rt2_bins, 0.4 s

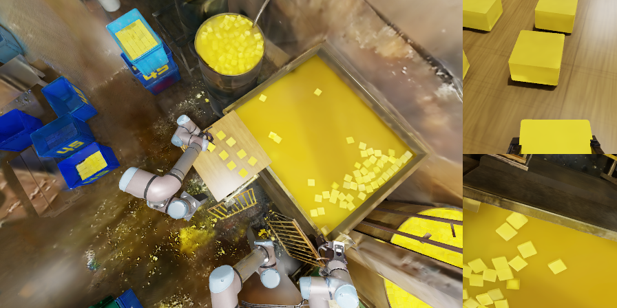R 375 -409 1071, 49 0 -87, 2 100 1, 88. L 459 440 741, -6 -65 -76, -100 8 1, 50. Camera 323 160 2077, 13 9 -99, 57 -82 0

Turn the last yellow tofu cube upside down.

0 128 128 128 128 128 128 0 128 128 128 128 127 128 108
